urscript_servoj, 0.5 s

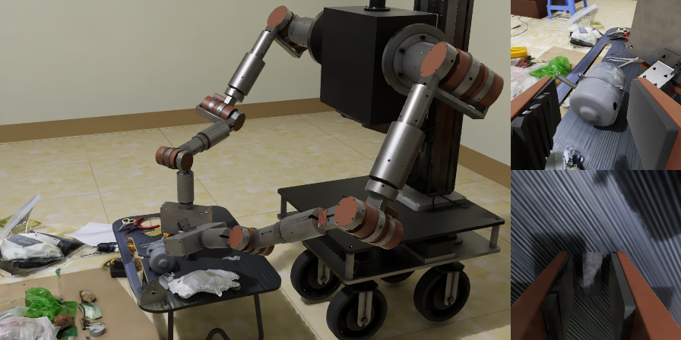R joints -52 92 62 -48 16 81 -20, 596 -119 17, 2 1 -100, 80 -59 1, 19. L joints -119 -74 165 -63 -8 -10 -28, 660 14 130, 32 -87 -37, -94 -35 1, 39. Torso joints 148. Base. Camera 992 1444 859, -34 -87 -34, -93 36 0
servoj([-0.9089, 1.6092, 1.0887, -0.8293, 0.2859, 1.4157, -0.3446]) # right
rq_move(188) # right
servoj([-2.0857, -1.2841, 2.8808, -1.1044, -0.1443, -0.1690, -0.4963]) # left
rq_move(118) # left
set_torso([0.148])
set_base([0.000, 0.000, 0.0000])

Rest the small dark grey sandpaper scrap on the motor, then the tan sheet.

servoj([-0.9092, 1.6090, 1.0911, -0.8291, 0.2824, 1.4142, -0.3422]) # right
rq_move(228) # right
rq_move(117) # left
set_base([0.000, 0.000, -0.0003])
